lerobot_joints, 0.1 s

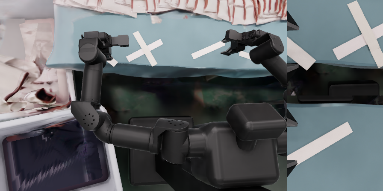R joints -55 -47 59 -107 5 56 74, 484 -185 95, 9 27 -96, 99 -11 6, 59. L joints -26 66 -22 -85 -6 5 -84, 440 444 88, 7 -27 -96, -100 -4 -6, 60. Camera 73 447 1149, 13 -16 -98, -2 -99 16
{"right_j1.pos": -55.1, "right_j2.pos": -46.8, "right_j3.pos": 58.9, "right_j4.pos": -106.7, "right_j5.pos": 5.4, "right_j6.pos": 56.2, "right_j7.pos": 73.9, "right_grip.pos": 55, "left_j1.pos": -26.0, "left_j2.pos": 66.3, "left_j3.pos": -22.2, "left_j4.pos": -85.3, "left_j5.pos": -6.3, "left_j6.pos": 5.2, "left_j7.pos": -84.2, "left_grip.pos": 56}

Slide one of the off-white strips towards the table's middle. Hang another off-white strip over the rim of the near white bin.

{"right_j1.pos": -63.2, "right_j2.pos": -42.4, "right_j3.pos": 68.8, "right_j4.pos": -97.7, "right_j5.pos": 11.5, "right_j6.pos": 43.1, "right_j7.pos": 80.7, "right_grip.pos": 54, "left_j1.pos": -35.9, "left_j2.pos": 62.8, "left_j3.pos": -28.2, "left_j4.pos": -74.8, "left_j5.pos": -15.7, "left_j6.pos": -12.6, "left_j7.pos": -88.1, "left_grip.pos": 54}
